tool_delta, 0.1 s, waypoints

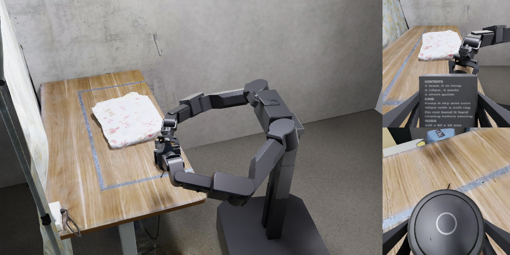R -130 1182 1483, -11 63 -77, -99 0 13, 79. L -121 1017 1309, -32 25 91, 95 0 33, 69. Base. Camera 1263, 0 56 83, 100 0 0

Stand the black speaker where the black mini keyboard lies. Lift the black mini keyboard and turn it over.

R497496502501500499521 L500500500500500500493 B500500500
